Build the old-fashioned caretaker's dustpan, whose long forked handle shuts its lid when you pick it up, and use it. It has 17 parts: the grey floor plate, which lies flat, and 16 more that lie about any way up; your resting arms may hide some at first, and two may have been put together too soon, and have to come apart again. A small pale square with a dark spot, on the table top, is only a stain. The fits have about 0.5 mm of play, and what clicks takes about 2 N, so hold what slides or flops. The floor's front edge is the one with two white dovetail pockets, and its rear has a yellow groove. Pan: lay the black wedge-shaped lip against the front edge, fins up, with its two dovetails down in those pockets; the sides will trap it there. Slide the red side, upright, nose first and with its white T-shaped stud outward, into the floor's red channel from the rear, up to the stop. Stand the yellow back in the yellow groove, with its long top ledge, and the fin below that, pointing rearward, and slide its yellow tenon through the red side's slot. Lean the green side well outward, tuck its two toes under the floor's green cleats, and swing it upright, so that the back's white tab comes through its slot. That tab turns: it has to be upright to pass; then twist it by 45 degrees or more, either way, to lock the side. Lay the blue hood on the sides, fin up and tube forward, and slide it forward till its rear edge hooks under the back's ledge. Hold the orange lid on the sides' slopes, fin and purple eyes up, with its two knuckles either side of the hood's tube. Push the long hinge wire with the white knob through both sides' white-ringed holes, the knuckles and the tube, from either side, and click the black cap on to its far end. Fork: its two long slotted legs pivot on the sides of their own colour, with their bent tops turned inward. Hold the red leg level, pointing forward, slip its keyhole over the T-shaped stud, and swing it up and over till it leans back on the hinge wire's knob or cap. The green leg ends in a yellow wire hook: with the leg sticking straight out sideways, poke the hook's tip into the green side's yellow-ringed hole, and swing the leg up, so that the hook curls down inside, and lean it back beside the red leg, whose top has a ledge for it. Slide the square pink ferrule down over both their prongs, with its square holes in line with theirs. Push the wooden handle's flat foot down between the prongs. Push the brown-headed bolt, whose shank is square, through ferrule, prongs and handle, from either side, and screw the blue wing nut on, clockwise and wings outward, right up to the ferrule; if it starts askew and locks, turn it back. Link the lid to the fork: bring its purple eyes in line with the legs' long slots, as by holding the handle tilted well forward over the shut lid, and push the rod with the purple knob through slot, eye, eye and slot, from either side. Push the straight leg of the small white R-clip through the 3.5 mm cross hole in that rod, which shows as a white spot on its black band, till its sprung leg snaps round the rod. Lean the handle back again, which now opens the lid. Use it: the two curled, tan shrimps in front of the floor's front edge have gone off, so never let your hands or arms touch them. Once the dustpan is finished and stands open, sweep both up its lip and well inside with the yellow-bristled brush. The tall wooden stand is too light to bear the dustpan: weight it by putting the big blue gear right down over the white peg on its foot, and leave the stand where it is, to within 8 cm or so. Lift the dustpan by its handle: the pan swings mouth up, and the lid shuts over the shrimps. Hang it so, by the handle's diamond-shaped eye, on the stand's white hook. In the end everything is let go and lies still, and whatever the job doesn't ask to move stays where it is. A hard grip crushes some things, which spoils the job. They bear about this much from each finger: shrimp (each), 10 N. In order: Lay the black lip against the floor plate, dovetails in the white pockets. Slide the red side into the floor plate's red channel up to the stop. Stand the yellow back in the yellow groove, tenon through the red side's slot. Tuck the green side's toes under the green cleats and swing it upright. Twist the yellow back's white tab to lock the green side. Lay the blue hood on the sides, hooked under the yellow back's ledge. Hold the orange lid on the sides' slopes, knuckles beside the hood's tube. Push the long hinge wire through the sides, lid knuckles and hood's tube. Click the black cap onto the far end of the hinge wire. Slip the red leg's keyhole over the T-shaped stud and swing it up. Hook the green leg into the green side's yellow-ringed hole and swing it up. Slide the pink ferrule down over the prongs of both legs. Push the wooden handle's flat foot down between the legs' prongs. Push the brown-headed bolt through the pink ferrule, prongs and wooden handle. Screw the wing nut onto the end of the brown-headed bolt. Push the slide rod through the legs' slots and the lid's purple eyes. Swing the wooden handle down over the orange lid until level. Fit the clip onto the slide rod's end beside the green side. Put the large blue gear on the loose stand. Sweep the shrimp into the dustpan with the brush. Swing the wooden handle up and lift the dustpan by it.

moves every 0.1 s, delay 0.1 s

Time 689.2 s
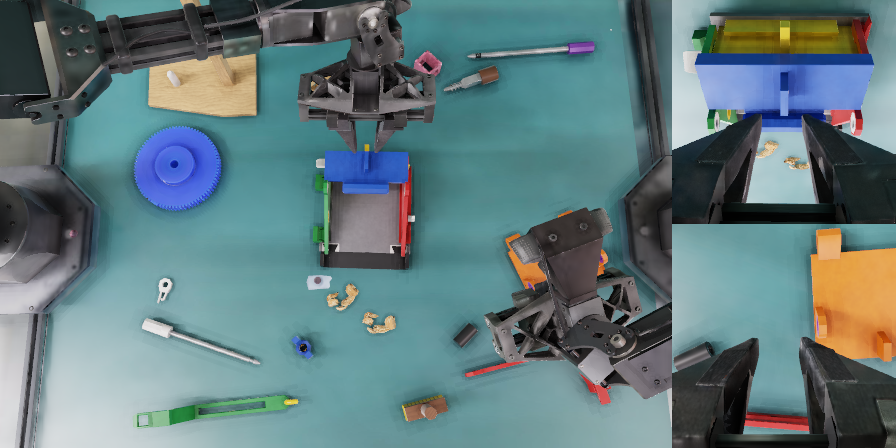C577 R554671268487592536594500534022 L500667316502595470600498498021

R532510501498496497500
R534511500498496497500
R530509500498496498500
R524510502498496498500
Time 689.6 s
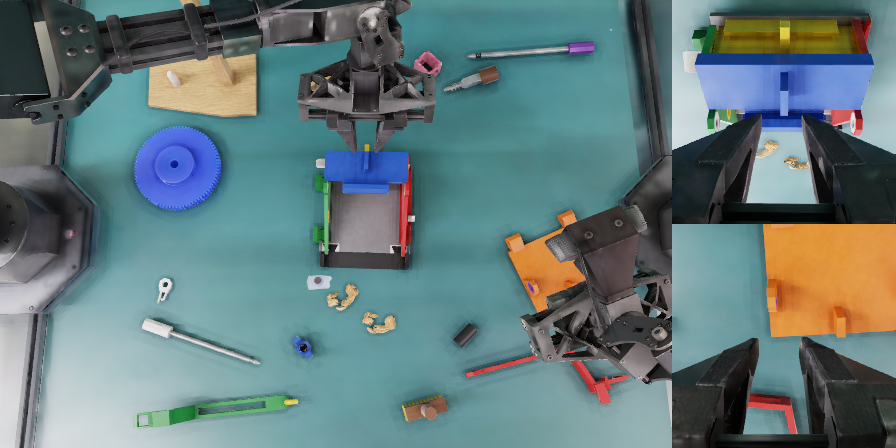C577 R564673267489594532594499535022 L500667316502595470600498498021

R519511503499497498500
R515511503500497498500
R513509503500497498500
R511508503501497499500
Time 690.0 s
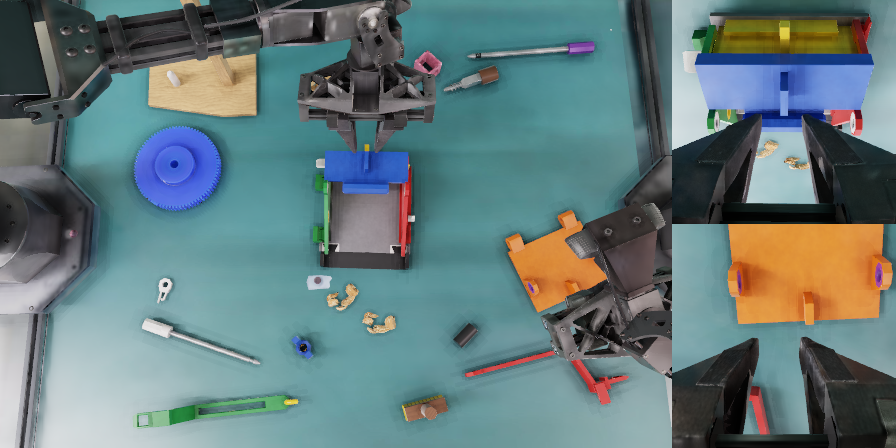C577 R569676267490595529593499536022 L500667316502596470600498498021

R510508503
R510507503501497499500
R510507504501497498500
R508506503501497499500
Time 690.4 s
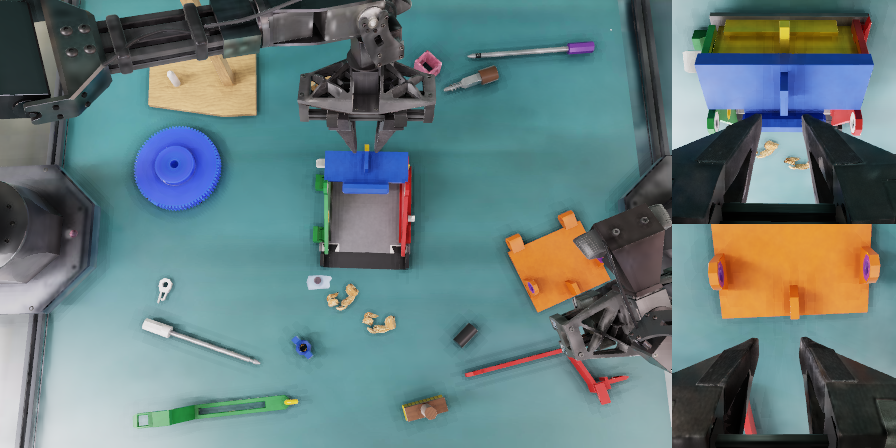C577 R572677267490595528593499536022 L500667316502596470600498498021

R506505503501497499500
R504504503501497499500
R503504504502497499500
R503504504502497499500
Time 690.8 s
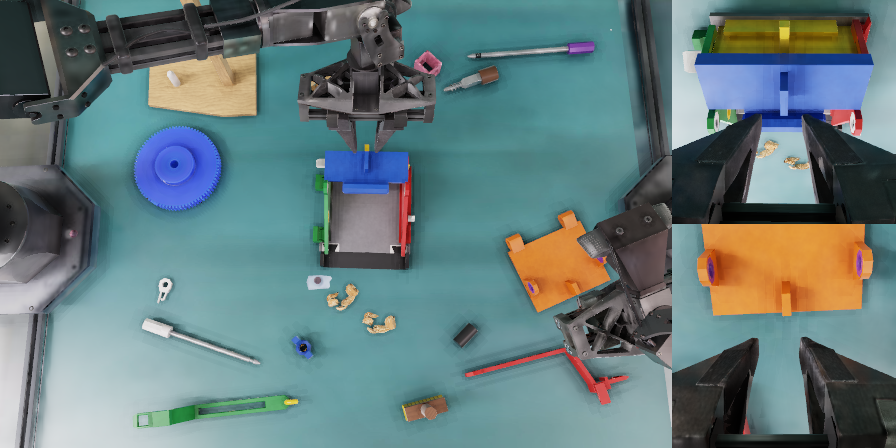C577 R572678267491596528593499536022 L500667316502596470600498498021

R503504504502497499500
R502503503502497500500
R501502502
hold
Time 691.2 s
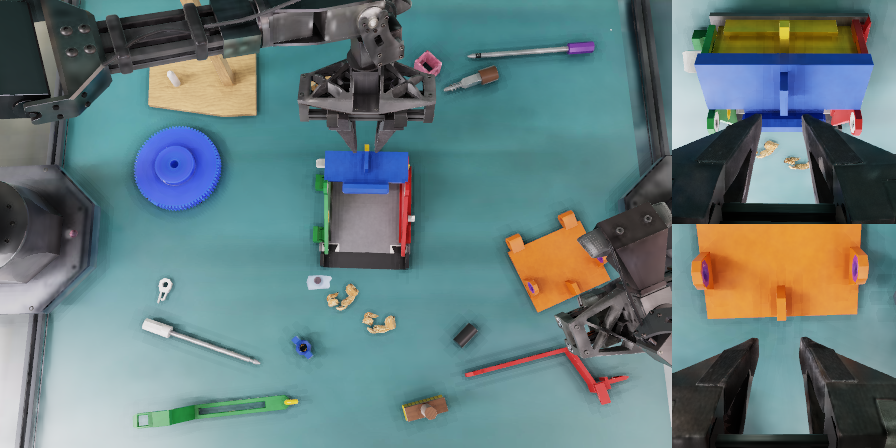C577 R573679268490595529593498538022 L500667316502596470600497498021

hold
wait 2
R500508503
R499515506
R498513505
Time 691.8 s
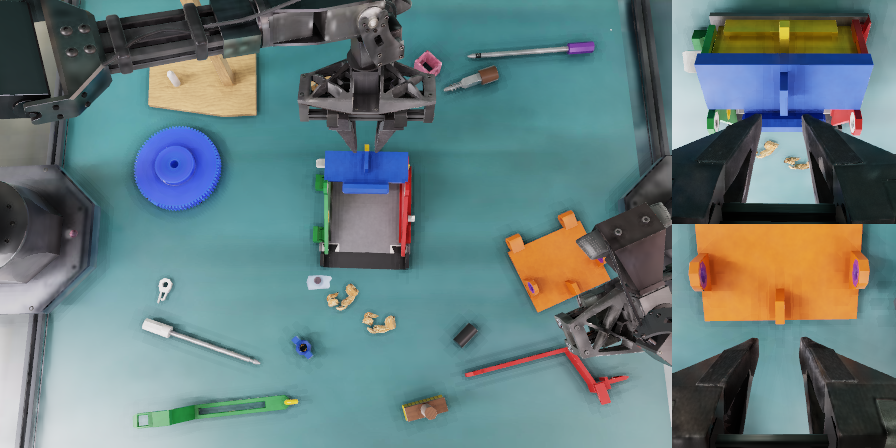C577 R573680268490595529592498539022 L500667316502596470600497498021

R498512505
R498512506
R498511505
R498509505
